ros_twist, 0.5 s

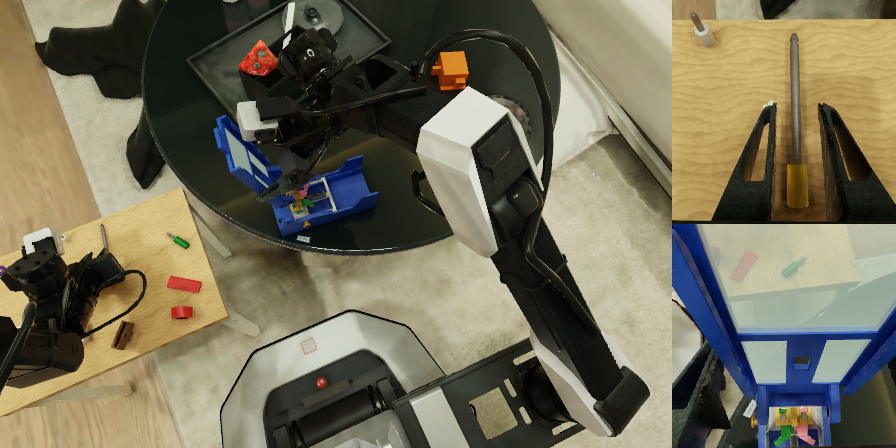R 464 -35 198, 6 82 -57, 100 -8 -1, 84. L 504 283 37, 77 -6 -64, -3 -100 7, 25. Camera 157 -33 742, 31 -13 -94, -39 -92 0

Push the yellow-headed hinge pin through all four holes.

right_twist: {linear: {x: 0.000, y: 0.000, z: 0.000}, angular: {x: 0.00, y: 0.00, z: 0.00}}
right_gripper: {position: 0.071}
left_twist: {linear: {x: 0.022, y: -0.002, z: -0.014}, angular: {x: 0.01, y: -0.01, z: 0.00}}
left_gripper: {position: 0.025}
